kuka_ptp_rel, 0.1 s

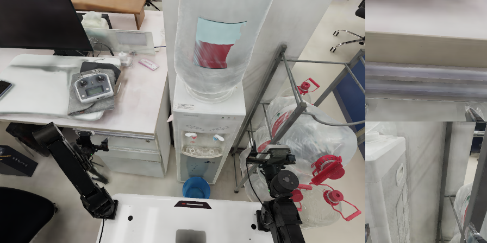R joints 6 2 0 1 4 0, 245 -290 166, 100 1 -5, 1 -100 0, 88. L joints 44 139 35 75 44 20, 349 480 -71, 91 -6 -41, -5 -100 4, 87. Camera -124 3 838, 56 4 -83, 7 -100 0

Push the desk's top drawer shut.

L: PTP_REL {A1 -0.85, A2 0.47, A3 1.15, A4 0.09, A5 -0.61, A6 -0.75}
L: GRIP(87.8)
